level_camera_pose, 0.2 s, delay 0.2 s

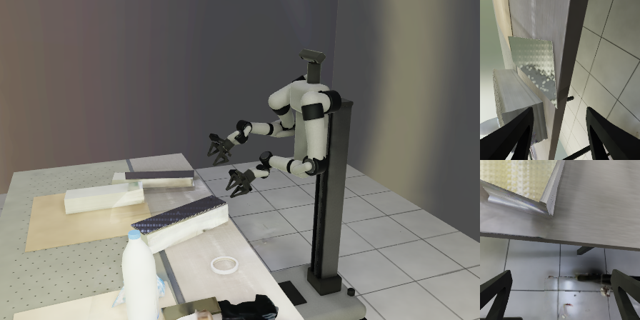R -141 779 2147, -73 67 -13, -37 -22 90, 89. L -44 834 1859, -73 47 -50, 38 88 27, 45. Base. Camera 868, 0 34 94, 100 0 0
R465695787427567487463478590089 L489708715427547450538588527045 B500500500

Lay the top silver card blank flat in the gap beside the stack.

L489710714425541448534591523045
